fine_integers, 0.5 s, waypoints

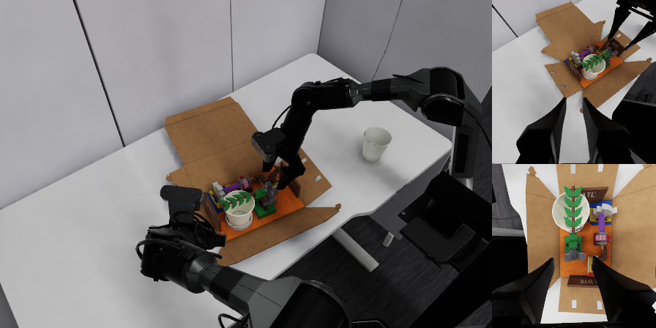R 303 -2 120, -1 37 -93, 98 -19 -9, 64. L 267 245 171, 45 -46 -77, -72 -70 0, 26. Camera -128 424 879, 51 -40 -76, -62 -79 0
30285,-176,11988,-21885,-17721,-3280,6364,26669,24452,17055,25110,-10610,9103,2597

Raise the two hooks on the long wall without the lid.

30348,-829,12948,-22010,-17760,-3299,6392,26652,24449,17047,25112,-10618,9111,2600
